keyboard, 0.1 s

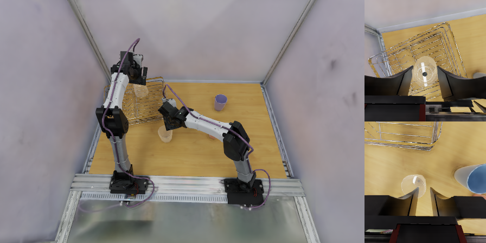R -64 824 467, -25 83 50, 94 8 33, 33. L -258 732 718, 11 75 65, 98 2 -18, 67. Camera 945, 0 86 52, 100 0 0

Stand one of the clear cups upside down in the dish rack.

R> a1 f2 w1 L> f3 w1 x41
